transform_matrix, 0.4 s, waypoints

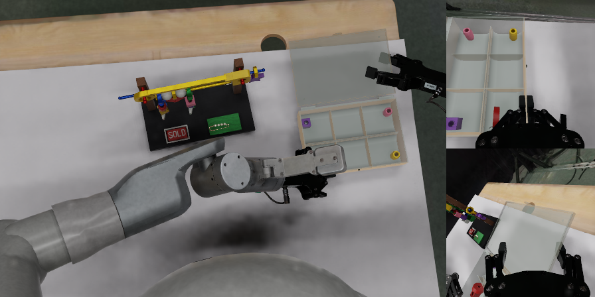R 469 -304 88, 47 83 -31, 53 -55 -65, 68. L 286 -191 61, 5 -77 -63, -100 -5 -1, 2. Camera 133 11 1190, 19 -2 -98, -8 -100 0
right matrix: 0.706 0.528 0.472 0.469 -0.144 -0.546 0.825 -0.304 0.693 -0.651 -0.309 0.088; gripper: 0.068
left matrix: 0.022 -0.999 0.047 0.286 -0.633 -0.051 -0.773 -0.191 0.774 -0.013 -0.633 0.061; gripper: 0.002

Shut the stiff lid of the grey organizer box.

right matrix: 0.689 0.577 0.437 0.485 -0.117 -0.507 0.854 -0.301 0.715 -0.640 -0.282 0.132; gripper: 0.069
left matrix: 0.023 -0.999 0.046 0.286 -0.633 -0.050 -0.773 -0.191 0.774 -0.011 -0.633 0.061; gripper: 0.000
